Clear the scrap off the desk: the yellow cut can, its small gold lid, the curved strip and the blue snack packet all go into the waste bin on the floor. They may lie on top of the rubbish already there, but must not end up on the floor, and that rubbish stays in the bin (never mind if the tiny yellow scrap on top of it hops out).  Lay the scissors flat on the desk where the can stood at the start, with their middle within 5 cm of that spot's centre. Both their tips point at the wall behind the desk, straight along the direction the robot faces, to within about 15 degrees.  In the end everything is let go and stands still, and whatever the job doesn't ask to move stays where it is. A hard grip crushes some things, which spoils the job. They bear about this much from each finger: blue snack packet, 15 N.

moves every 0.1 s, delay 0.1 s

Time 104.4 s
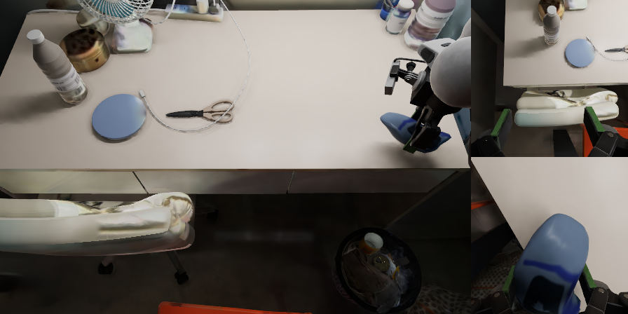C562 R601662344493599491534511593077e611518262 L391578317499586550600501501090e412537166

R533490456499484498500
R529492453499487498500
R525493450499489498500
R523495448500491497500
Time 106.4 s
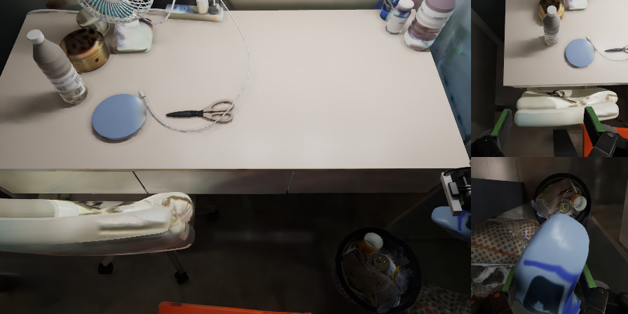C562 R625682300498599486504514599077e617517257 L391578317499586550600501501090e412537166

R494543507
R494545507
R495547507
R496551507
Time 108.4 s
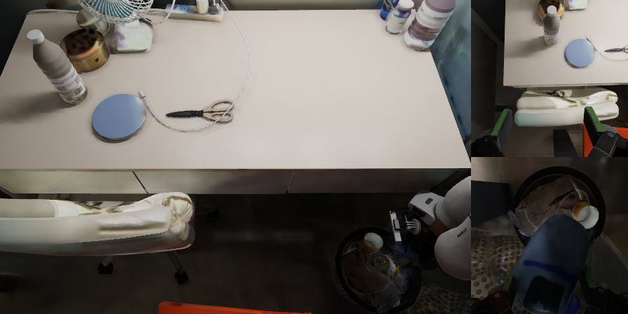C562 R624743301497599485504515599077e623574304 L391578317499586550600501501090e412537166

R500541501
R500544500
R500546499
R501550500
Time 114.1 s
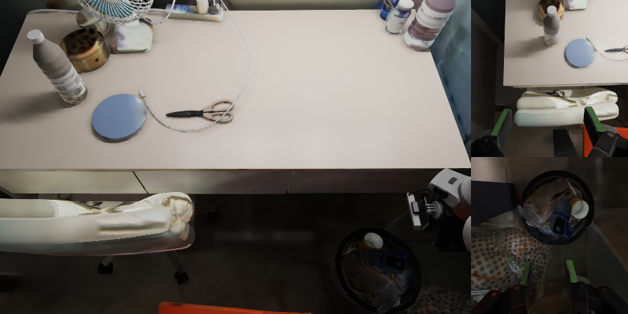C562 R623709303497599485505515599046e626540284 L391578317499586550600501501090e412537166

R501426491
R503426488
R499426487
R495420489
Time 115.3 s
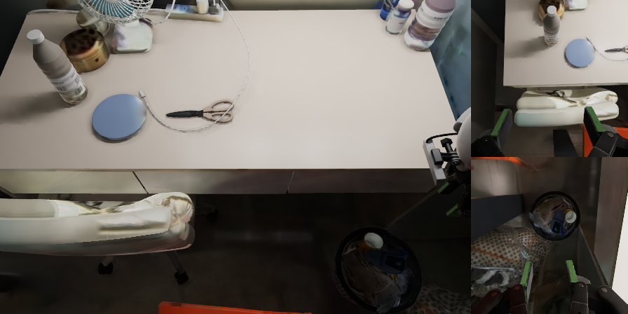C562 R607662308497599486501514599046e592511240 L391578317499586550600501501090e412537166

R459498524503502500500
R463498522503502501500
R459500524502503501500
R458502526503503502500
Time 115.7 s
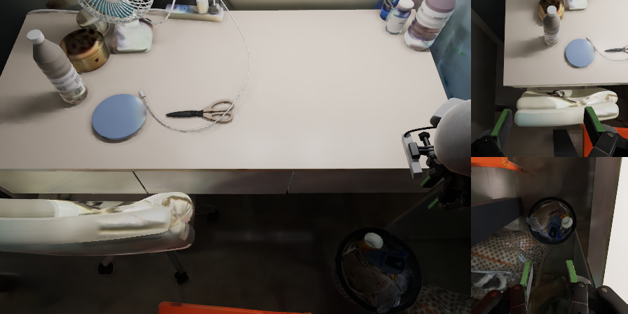C562 R598661313497599487500513599046e592511241 L391578317499586550600501501090e412537166

R453503529503503502500
R461503525503502501500
R460504526503501501500
R459504527503501501500
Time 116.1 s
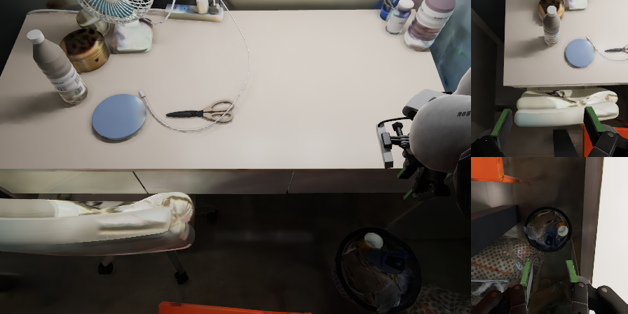C562 R587662318496599488500512599046e594512245 L391578317499586550600501501090e412537166

R454504530503501501500
R461503525503502502500
R458504526503502503500
R457504527503502502500
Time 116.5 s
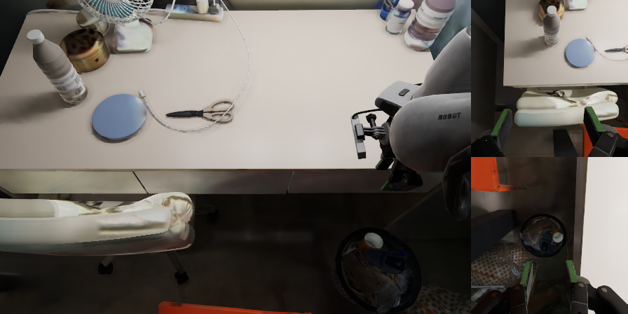C562 R577662323496599489499511599046e598513251 L391578317499586550600501501090e412537166

R452504529503501502500
R459504525502502502500
R458505525502502503500
R459505526502502502500
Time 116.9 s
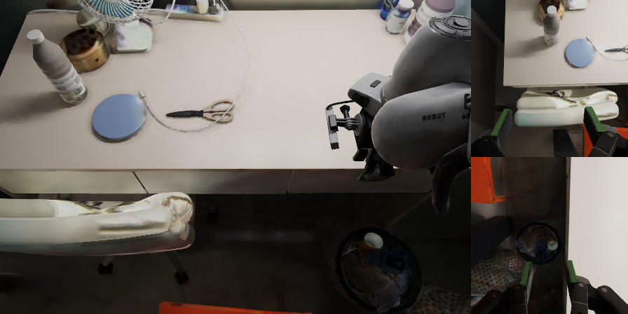C562 R566663328495599491499509600046e602516258 L391578317499586550600501501090e412537166

R455505528502502502500
R462505523
R460505523501501501500
R460506524501501501500e495516529
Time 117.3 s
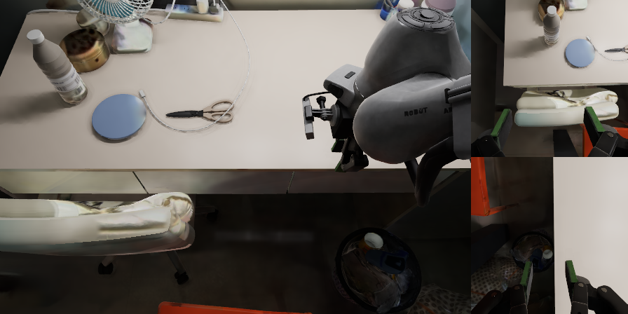C562 R555663334493599492498508600046e603519265 L391578317499586550600501501090e412537166

R456505527
R464505522
R462505523501501500500
R462506524
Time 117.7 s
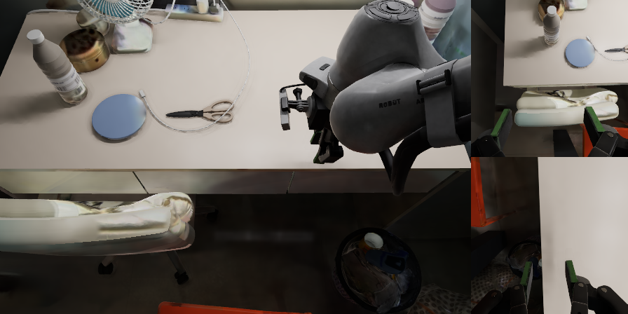C562 R544664339492599493497507600046e602523272 L391578317499586550600501501090e412537166

R458506527502501499500
R465506522
R462507523
R460507524501502500500
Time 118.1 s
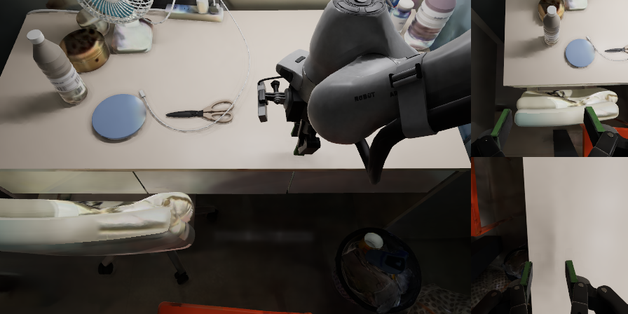C562 R533664344491599494496506600046e599527278 L391578317499586550600501501090e412537166

R456506527
R464506523
R462507524502501499500
R461508525
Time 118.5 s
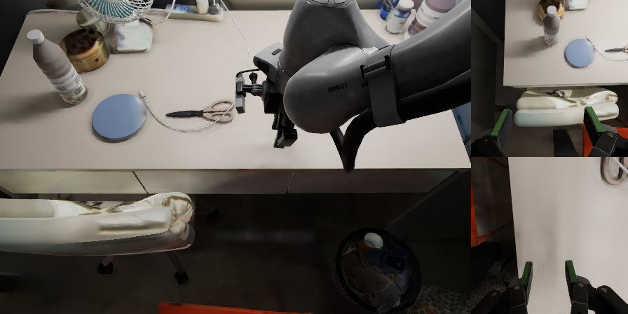C562 R523665350490599494496505600046e595532283 L391578317499586550600501501090e412537166

R456507527502501499500
R463507523
R461507524502502499500
R460508525502502499500
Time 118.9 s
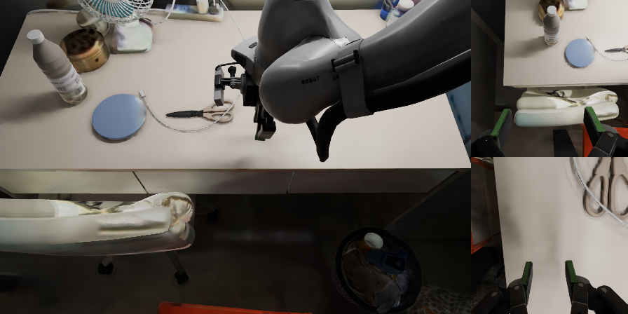C562 R512665355489599495495505600046e591537288 L391578317499586550600501501090e412537166

R456507528503502499500
R463507523502502499500
R461507524502501499500
R460508525
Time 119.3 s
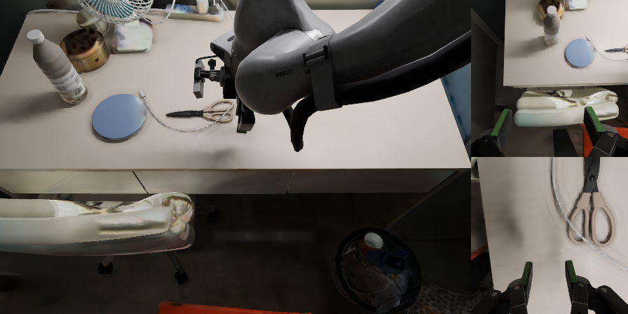C562 R502666360488599496495504600046e585543292 L391578317499586550600501501090e412537166

R457507527503501499500
R462507524503502499500
R464508522503502499500
R469508519503502498500
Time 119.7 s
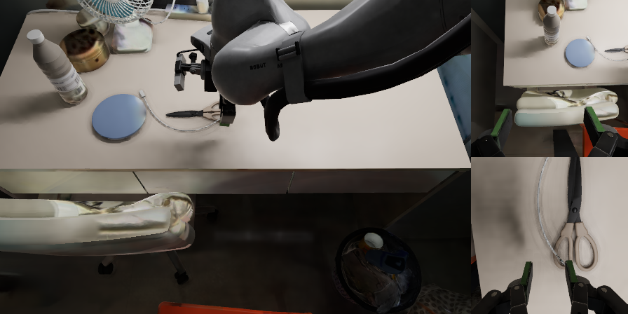C562 R492667365487599496494503600046e580550295 L391578317499586550600501501090e412537166

R473506518503502498500
R476505516502502498500
R479505515502502498500
R482505513502502498500
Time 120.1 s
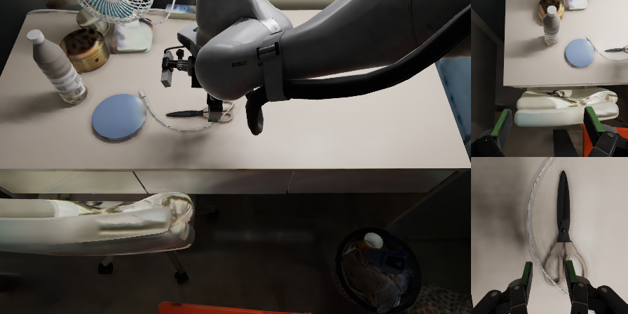C562 R486667368487599496493503600046e576555297 L391578317499586550600501501090e412537166

R483505512503502498500
R484505510503502498500
R485504509503502498500
R485504509503502498500
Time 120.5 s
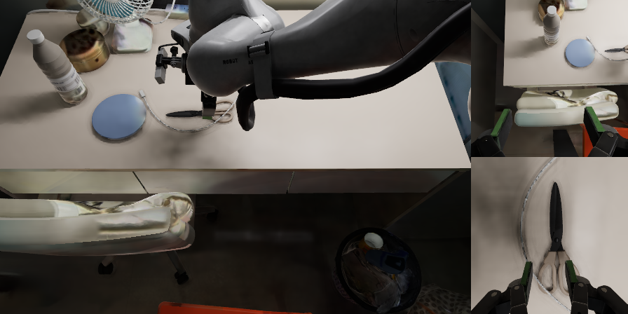C562 R483668370486599497494502600046e574558297 L391578317499586550600501501090e412537166

R488503508503502498500
R490503506502502498500
R493503505502502498500
R494503504502502498500
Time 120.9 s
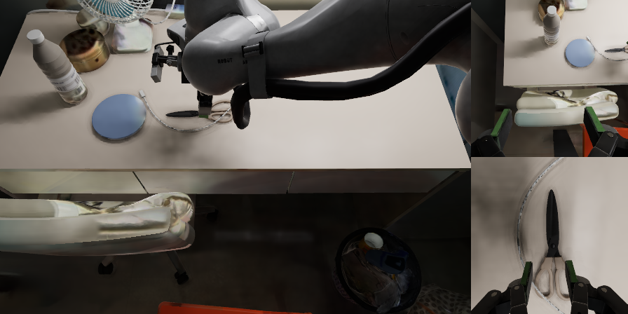C562 R481668371486599497494502600046e572560298 L391578317499586550600501501090e412537166

R494503503502502498500
R494503503502501498500
R494503502502501498500
R495502502
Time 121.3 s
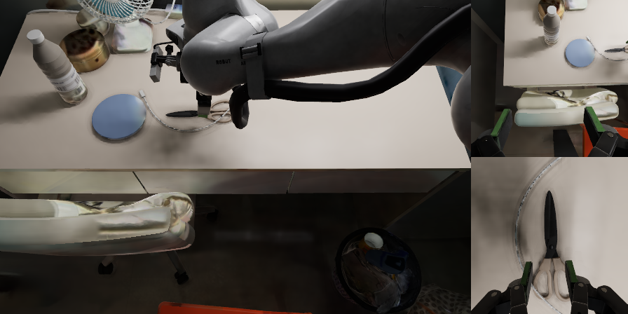C562 R480668372487599498494501600046e571561298 L391578317499586550600501501090e412537166

R498501501
hold
R502499501
R502499501
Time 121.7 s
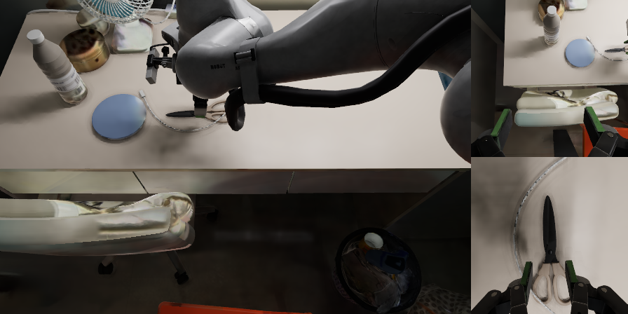C562 R479669372488599499495500600046e570562297 L391578317499586550600501501090e412537166

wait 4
R500503499
R500506499
R500509500
R500511500
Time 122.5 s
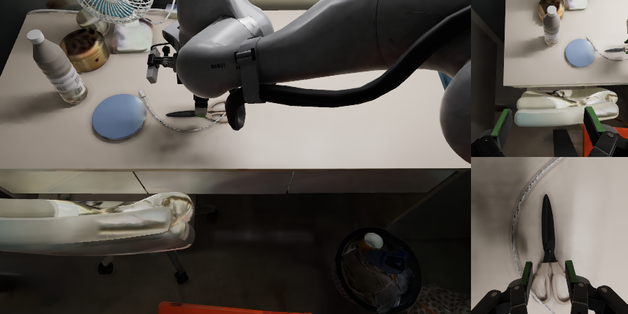C562 R479669372488599499495500600046e570562298 L391578317499586550600501501090e412537166

R499512501
R498511502
R497511503
R496511504
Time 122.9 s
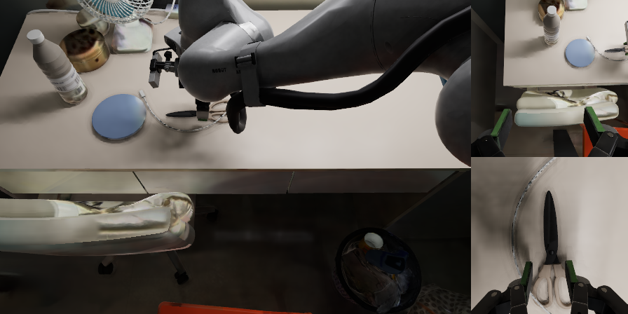C562 R480672372489599498495501600046e570563298 L391578317499586550600501501090e412537166

R495509504
R495508505
R494508504
R494509504
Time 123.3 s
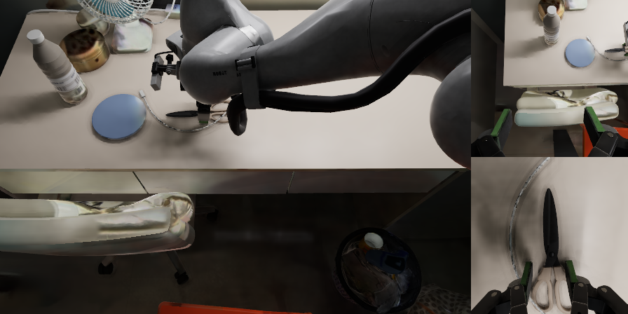C562 R481675372489599497495502600046e570565299 L391578317499586550600501501090e412537166

R494510504
R494511504
R494511504
R494513504
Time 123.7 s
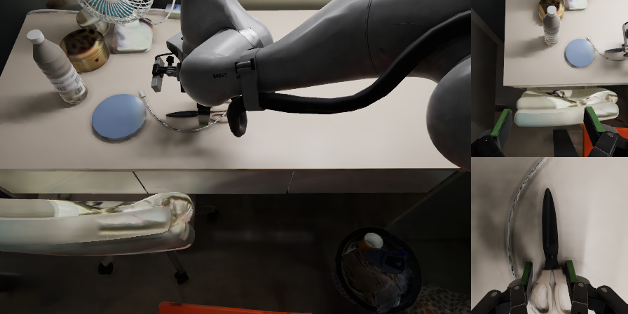C562 R481676372490599498495502600046e570566299 L391578317499586550600501501090e412537166

R500500500500500500500
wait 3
R499499501
R499497501
R499497501
R498497500
R498498500
R498498499
R498499499
R498499499
hold
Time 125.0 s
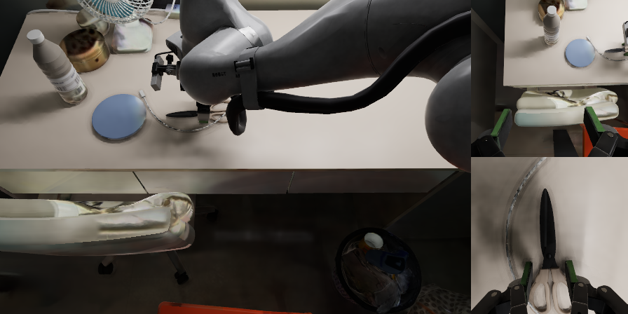C562 R480675372490599498495502600046e569566299 L391578317499586550600501501090e412537166

hold
hold
hold
hold
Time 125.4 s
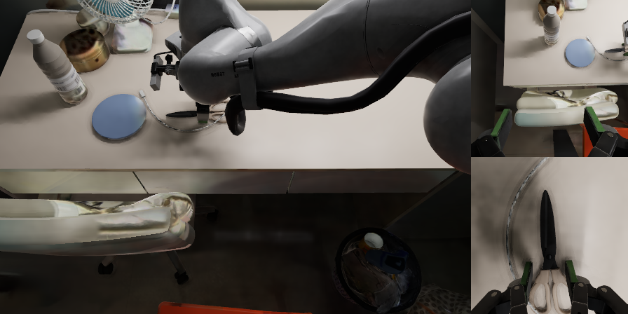C562 R480675372490599498495502600046e569566299 L391578317499586550600501501090e412537166

R500500500500500500464
R500500500500499500464
R500500500500499500465
R500500499500499500477
